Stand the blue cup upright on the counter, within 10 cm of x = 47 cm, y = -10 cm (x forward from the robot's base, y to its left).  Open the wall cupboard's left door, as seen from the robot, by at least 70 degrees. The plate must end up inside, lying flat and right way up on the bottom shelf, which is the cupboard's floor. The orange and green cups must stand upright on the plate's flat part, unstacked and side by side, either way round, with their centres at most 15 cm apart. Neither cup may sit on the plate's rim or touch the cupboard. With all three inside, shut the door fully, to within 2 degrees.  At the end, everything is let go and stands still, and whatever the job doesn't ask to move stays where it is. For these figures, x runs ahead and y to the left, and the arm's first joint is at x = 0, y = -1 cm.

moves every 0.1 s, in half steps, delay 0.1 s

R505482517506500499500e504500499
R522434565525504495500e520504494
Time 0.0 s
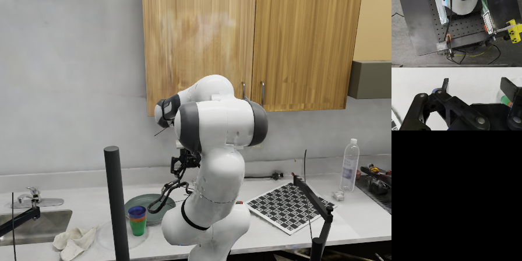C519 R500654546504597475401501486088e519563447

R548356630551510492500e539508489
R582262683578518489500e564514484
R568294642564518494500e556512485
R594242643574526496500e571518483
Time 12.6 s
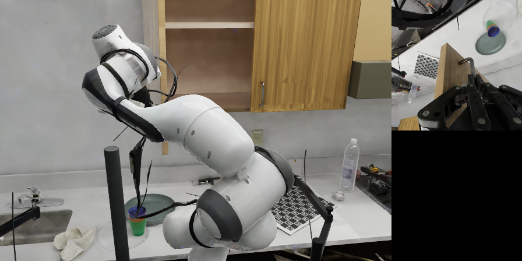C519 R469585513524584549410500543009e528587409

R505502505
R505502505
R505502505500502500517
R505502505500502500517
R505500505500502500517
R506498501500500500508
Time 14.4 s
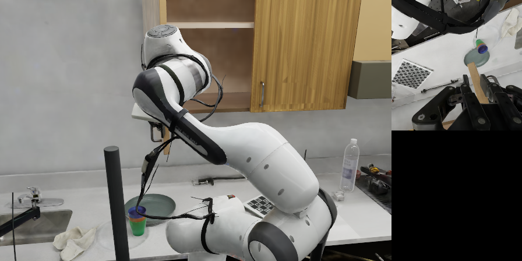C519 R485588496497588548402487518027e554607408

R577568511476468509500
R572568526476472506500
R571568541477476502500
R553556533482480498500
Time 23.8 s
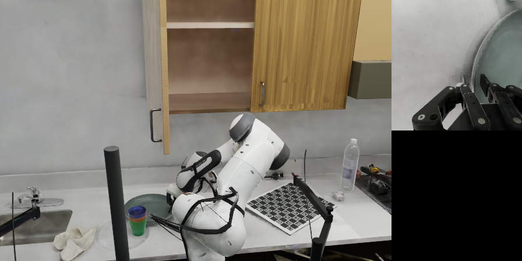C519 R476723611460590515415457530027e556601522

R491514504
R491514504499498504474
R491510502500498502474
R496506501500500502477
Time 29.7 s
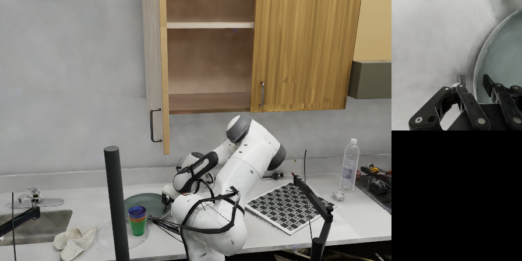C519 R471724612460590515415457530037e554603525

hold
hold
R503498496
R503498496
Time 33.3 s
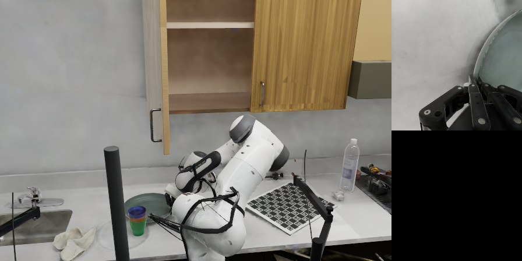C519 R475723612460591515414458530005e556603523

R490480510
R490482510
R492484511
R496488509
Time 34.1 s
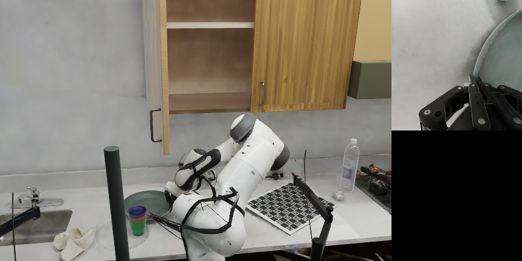C519 R474720612460590515415457530005e556602523

R499502504
R497502504
R498502502
R496502501
R496502501
R496502501
R496502501
R496502501
R525466517
R553428531500498502496
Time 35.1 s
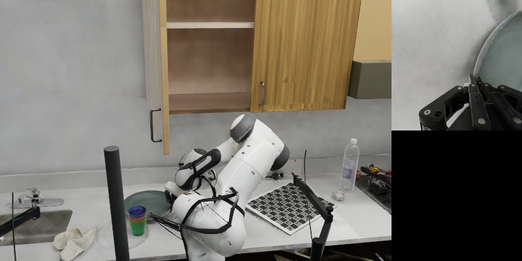C519 R474720613460590515415457530005e557601522

R580392520
R597370503
R604368478
R603370461
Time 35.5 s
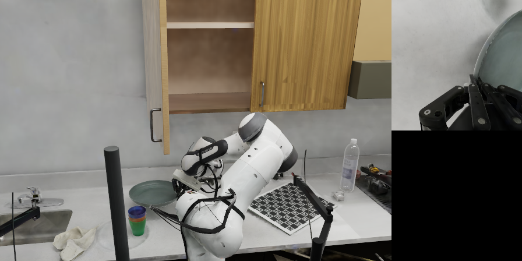C519 R484705617458590515415456529005e563599514

R598374446
R593378441
R590380436497498493496
R588382438497498493496
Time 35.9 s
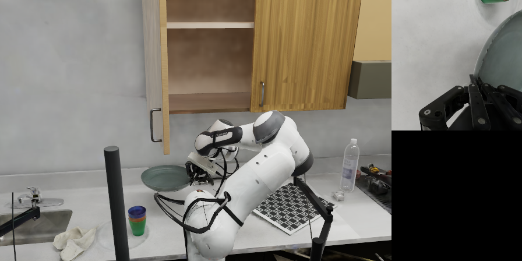C519 R499684613457589515416454529005e570594497

R586384437499498494496
R586384437
R584386437
R582384437
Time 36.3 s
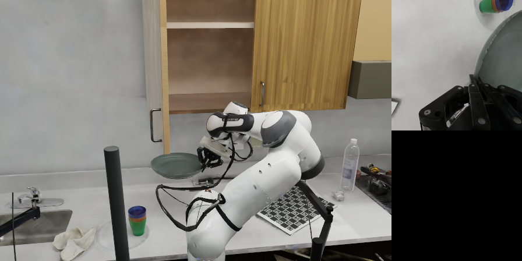C519 R512664606458590515415455528005e572589482

R578380436
R574376437
R566374432
R563374427
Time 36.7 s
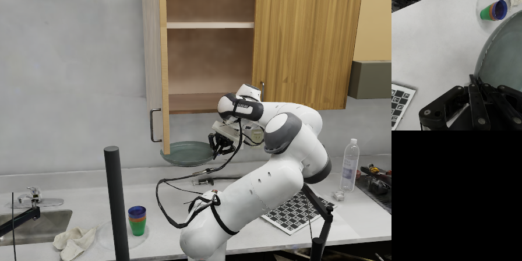C519 R524645597460590515414457528005e572587469

R553376419
R544376413
R529378406
R517380402
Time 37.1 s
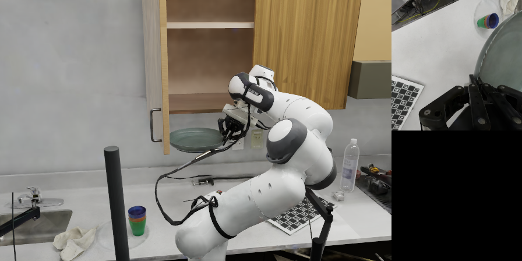C519 R532625585459590515414457527005e571587458

R508378406498500502496
R505374413
R496368450496506501496e468468498
R491362486496512501496e456450528
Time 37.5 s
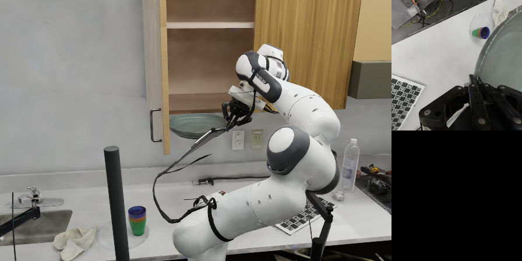C519 R534605571458590515414455524005e569587451

R481392533494520499496
R474424570493526496496
R467450593489530494496
R473472584489526494496
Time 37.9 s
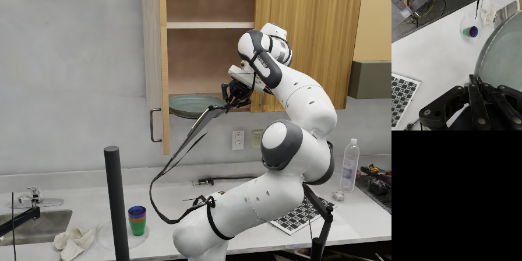C519 R531588571456588518416452527005e566583454

R477484595491530494496
R480488602493534496496
R478490612495538497496
R481494594495534497496
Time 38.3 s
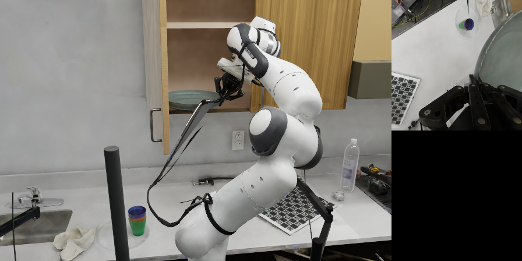C519 R526584582459589520419454536005e560577462

R481498598497534495496
R478500602496536497496
R476502609496538497496
R481504594496534497496
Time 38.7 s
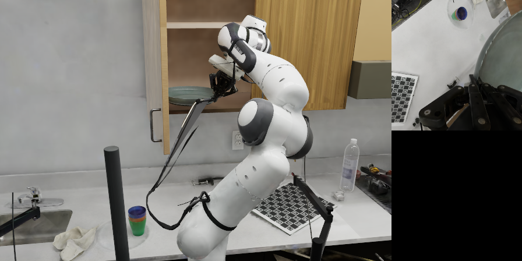C519 R522583594461589524423454545005e555573469

R481508596497534495496
R482508600497536495496
R481510608497538495496
R486510593497534495496
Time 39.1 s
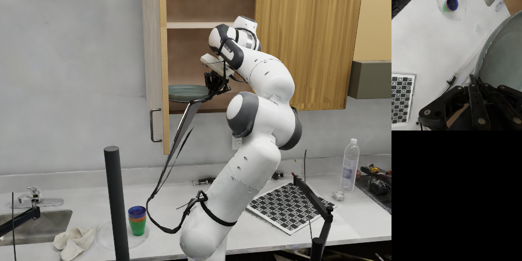C519 R517584605463589527429454553005e548569476

R485510595499536494496
R485508597499538494496
R483510605499540494496
R489506587499534494496
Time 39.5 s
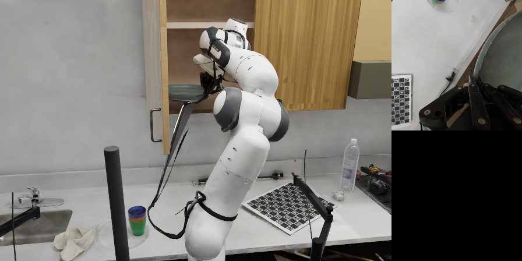C519 R513586618466589530436455562005e541567484

R490510584501532494496
R495512575501530496496
R498516571503530496496
R504518564503526496496
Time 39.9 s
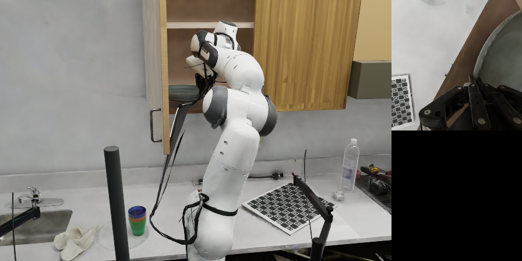C519 R508589629470590533442456568005e535568493

R508516554503524496496
R510510545501520496496
R512512531502518498496
R514514521502514498496
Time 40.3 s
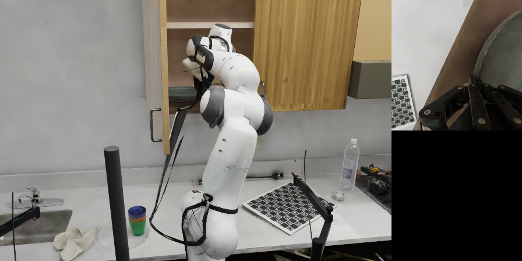C519 R507592634473590534446457572005e533569497

R517516516502512498496
R518524512502512498496
R516528509502512498496
R515530505502510498496
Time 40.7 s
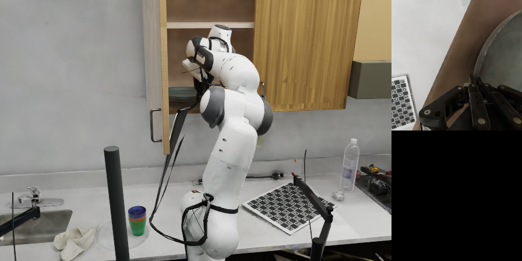C519 R507593635473590535447456573005e533569497

R511524504502510498496
R511518504502510498496
R509512506502510498496
R509510506500510498496
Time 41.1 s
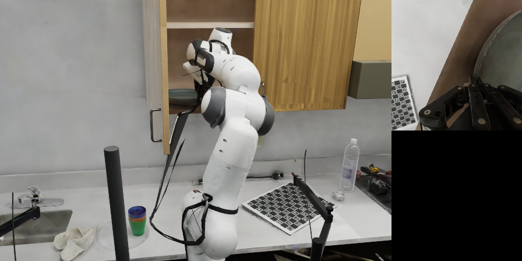C519 R507595635474590535447456573005e534569496

R509508506500510498496
R509508506500510498496
R509506506502508498496
R509506504501506496496
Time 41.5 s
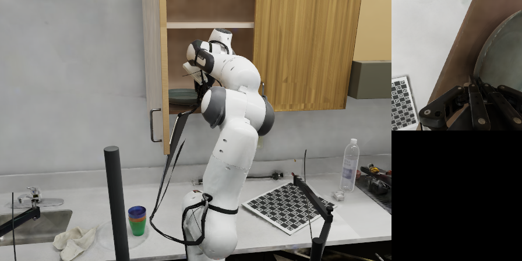C519 R507596635474590536449456573005e534568496

R508504500
R504502499
R502502498
R504502499
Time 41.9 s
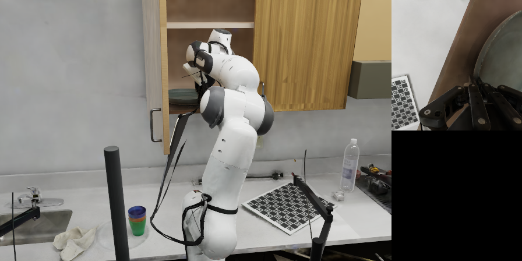C519 R508596636475590537450456574005e533568495

R504502499
R504502501
hold
hold
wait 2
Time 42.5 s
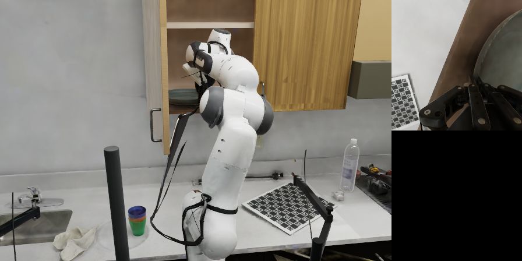C519 R508596636476590537450456575005e533568495

hold
R500500500500500502526
R500500500500500502526
R500500500500500502524
R498498500500500502514
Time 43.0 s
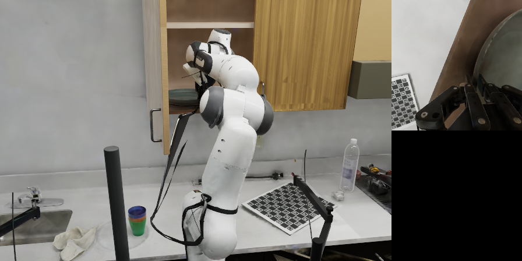C519 R509596636476590537450456575020e533568495

R499468473502490500505
R500438447506482501500
R489440422510466500500
R479458410513454498500
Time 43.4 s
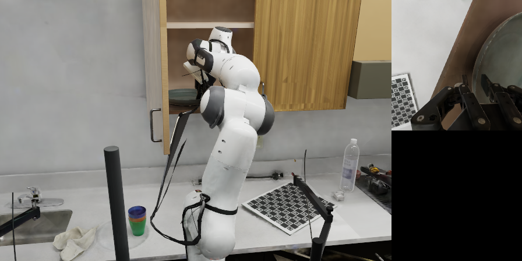C519 R509592633475589537447455572030e534567493

R464498411513448496500
R449528417515444497500
R440548423516440499500
R439554429520438500500
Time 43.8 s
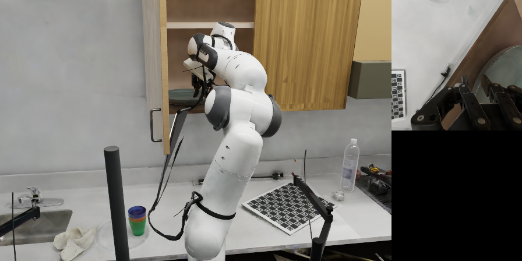C519 R505589621470588536432454557030e537566483

R437564437522440502540
R436568443522442502540
R444558452520452502540
R445562459520456502540
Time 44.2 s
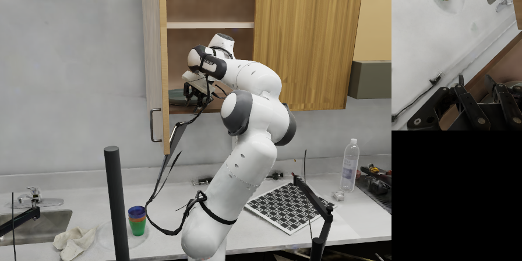C519 R497599614462586533419452534046e547569477

R444564462520458500538
R446568465520460500529
R443574466520460500519
R443576468522460500510
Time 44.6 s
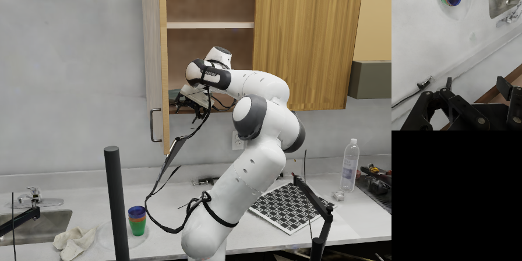C519 R491609610457585532414451515083e553572475

R441576468522460502500
R454554475518470503500
R455556479518470503500
R455560481520468504500
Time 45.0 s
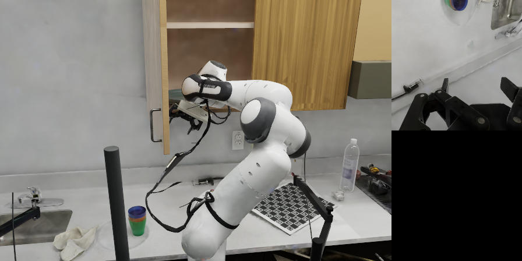C519 R484620607454583531412452499089e558575475

R451570480522464504500
R445580477526462505500
R444582475527460505500
R446576473527462507500
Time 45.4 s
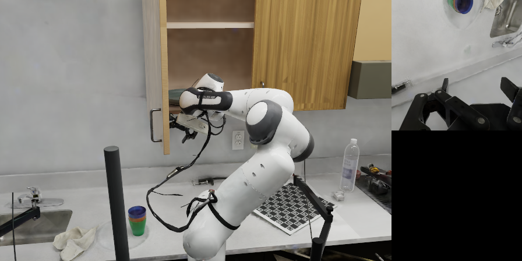C519 R477631605450581531414453482089e561578477

R447574471527462507500
R447572469529462508500
R451564472527464507500
R447564469529464508500
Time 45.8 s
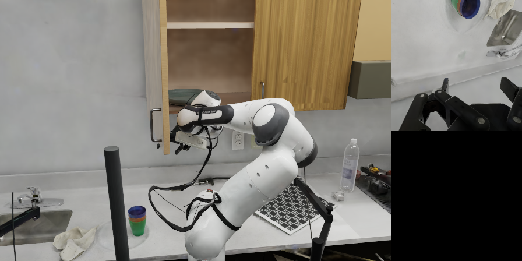C519 R470643602444577531418456463089e566582480

R447564467531462508500
R451558470529466508500
R451560468531466508500
R450560466533464509500
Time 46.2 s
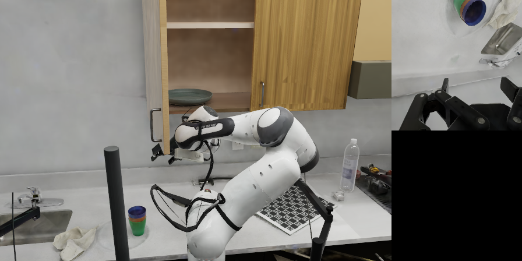C519 R464654598439573530426460446089e569587485

R455552469531468508500
R454554466531468508500
R452556466533468509500
R457548471531470508500
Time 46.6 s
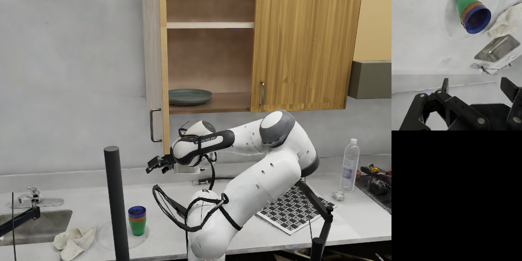C519 R457664593434569530436468431089e572591490

R455552469533470509500
R453554468535470507500
R459550470533472507500
R457556469533472507500
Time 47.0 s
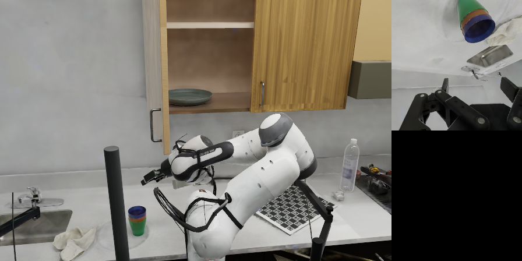C519 R451674589429564529446477419089e572596497

R459558470535472507500
R461558472535474507500
R466554477529478506500
R473546482523484507500
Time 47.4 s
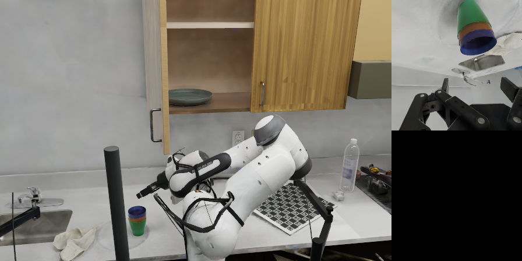C519 R446685584424559528458489410089e570600505

R480536490519488506500
R487528495517490505500
R490522500517492505500
R493516505515494505500
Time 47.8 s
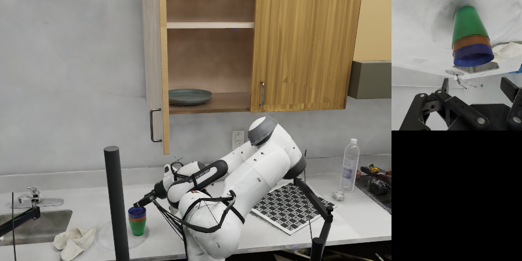C519 R442692581422557527463494407089e568602511

R495512507513496505500
R494508509513496505500
R494508511513496505500
R494508511513496505500
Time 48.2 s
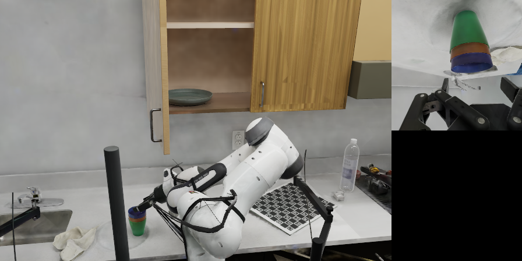C519 R442695579421556527465496406089e566604514

R496504511511496504500
R498498512511498504500
R497494514509498504500
R499492514509500504500
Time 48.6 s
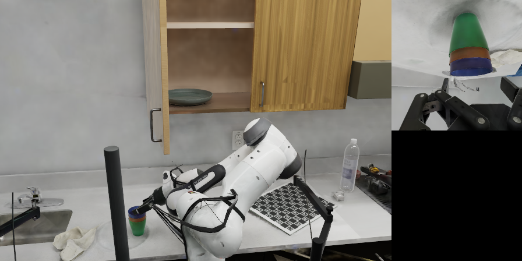C519 R441697579421555527467498406089e565605516

R499492514509500504500
R500492512509500504500
R500494510505500503500
R501496506e508512500
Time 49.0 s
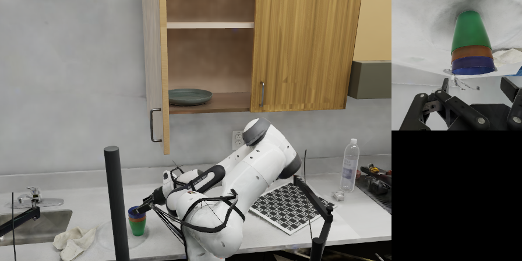C519 R441697580421554528467500406089e565605517

R499496504
hold
hold
hold
